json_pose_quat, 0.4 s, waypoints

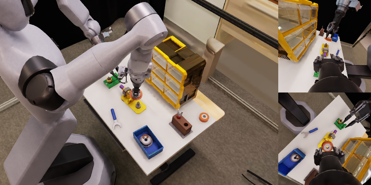R 416 -82 130, 13 24 -96, 69 67 26, 58. L 409 99 129, -1 -78 -62, -95 -18 24, 38. Camera -55 -728 1128, 38 50 -78, 79 -61 0
{"right": {"position": [0.416, -0.082, 0.130], "rotation": [0.012, 0.381, 0.915, 0.135], "gripper": 0.058}, "left": {"position": [0.409, 0.099, 0.129], "rotation": [0.355, 0.725, -0.533, 0.253], "gripper": 0.038}}

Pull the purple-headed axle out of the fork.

{"right": {"position": [0.425, -0.091, 0.096], "rotation": [0.003, 0.380, 0.925, 0.009], "gripper": 0.017}, "left": {"position": [0.407, 0.088, 0.104], "rotation": [0.270, 0.689, -0.612, 0.278]}}
